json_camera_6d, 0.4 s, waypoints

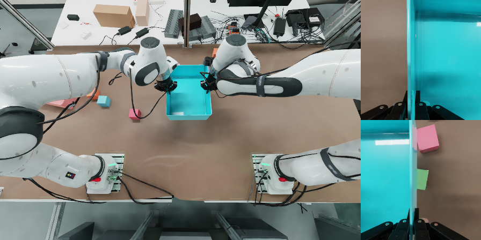R 161 -168 818, -9 32 94, 100 3 9, 5. L -71 -165 830, 11 32 94, 99 -4 -10, 11. Camera 938, -2 -32 -95
{"right": {"position": [0.161, -0.168, 0.818], "rotation": [0.001, -0.946, 0.324, 0.995, 0.032, 0.089], "gripper": 0.005}, "left": {"position": [-0.071, -0.165, 0.830], "rotation": [-0.008, -0.946, 0.325, 0.994, -0.044, -0.102], "gripper": 0.011}}

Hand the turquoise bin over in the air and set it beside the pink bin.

{"right": {"position": [0.161, -0.168, 0.818], "rotation": [0.003, -0.947, 0.322, 0.995, 0.033, 0.089], "gripper": 0.000}, "left": {"position": [-0.071, -0.167, 0.828], "rotation": [-0.011, -0.947, 0.322, 0.994, -0.046, -0.100], "gripper": 0.000}}
